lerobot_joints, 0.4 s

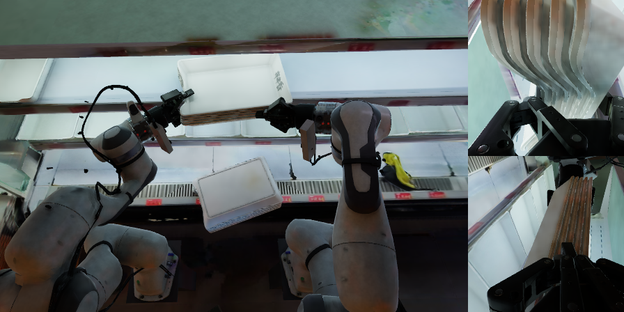R joints -14 -56 6 -152 78 100 -1, 343 -108 530, 31 90 -31, 17 27 95, 0. L joints -12 -43 4 -157 -110 129 31, 440 107 494, 56 -82 3, -1 -4 -100, 66. Camera -149 -26 1181, 47 0 -88, -2 -100 -1
{"right_j1.pos": -14.1, "right_j2.pos": -56.2, "right_j3.pos": 6.1, "right_j4.pos": -152.4, "right_j5.pos": 78.0, "right_j6.pos": 99.8, "right_j7.pos": -0.8, "right_grip.pos": 0, "left_j1.pos": -11.7, "left_j2.pos": -43.2, "left_j3.pos": 3.9, "left_j4.pos": -157.4, "left_j5.pos": -110.3, "left_j6.pos": 128.9, "left_j7.pos": 30.7, "left_grip.pos": 74}

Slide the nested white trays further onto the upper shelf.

{"right_j1.pos": -15.5, "right_j2.pos": -35.7, "right_j3.pos": 13.0, "right_j4.pos": -139.7, "right_j5.pos": 84.2, "right_j6.pos": 112.3, "right_j7.pos": -10.2, "right_grip.pos": 0, "left_j1.pos": -10.9, "left_j2.pos": -51.0, "left_j3.pos": -2.8, "left_j4.pos": -160.8, "left_j5.pos": -122.2, "left_j6.pos": 140.0, "left_j7.pos": 34.5, "left_grip.pos": 50}
